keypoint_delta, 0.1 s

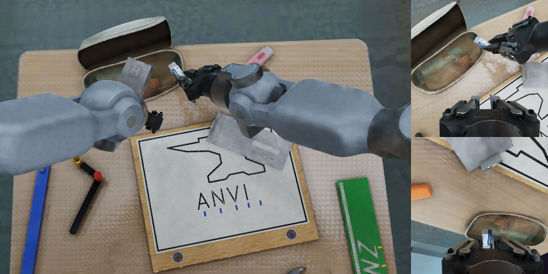R -51 1252 509, -49 75 45, -77 -12 -63, 16. L -111 1194 397, 12 95 28, 92 0 -39, 19. Camera 1324, 0 96 29, 100 0 0

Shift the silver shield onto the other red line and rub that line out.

R492512509478487500502492516 L500500500504500498496500502
